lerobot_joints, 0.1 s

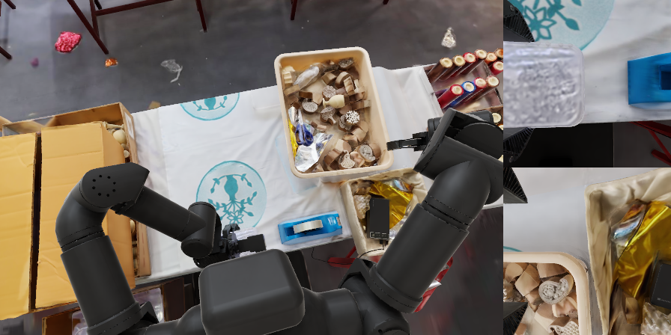R joints 50 -146 32 -80 36 -14 -41, 405 -556 129, 23 15 -96, 4 98 17, 108. L joints 77 165 44 -136 104 30 40, 180 14 38, 8 -26 -96, -100 -4 -7, 90. Camera 142 -19 1119, 26 -4 -96, -16 -99 0
{"right_j1.pos": 50.3, "right_j2.pos": -146.3, "right_j3.pos": 31.8, "right_j4.pos": -79.7, "right_j5.pos": 35.6, "right_j6.pos": -14.0, "right_j7.pos": -40.8, "right_grip.pos": 100, "left_j1.pos": 77.2, "left_j2.pos": 164.6, "left_j3.pos": 44.1, "left_j4.pos": -136.2, "left_j5.pos": 103.5, "left_j6.pos": 29.8, "left_j7.pos": 39.6, "left_grip.pos": 83}

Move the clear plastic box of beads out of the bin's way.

{"right_j1.pos": 50.3, "right_j2.pos": -146.3, "right_j3.pos": 31.8, "right_j4.pos": -79.7, "right_j5.pos": 35.6, "right_j6.pos": -14.0, "right_j7.pos": -40.8, "right_grip.pos": 100, "left_j1.pos": 80.3, "left_j2.pos": 164.1, "left_j3.pos": 44.5, "left_j4.pos": -134.4, "left_j5.pos": 102.0, "left_j6.pos": 31.3, "left_j7.pos": 40.1, "left_grip.pos": 46}
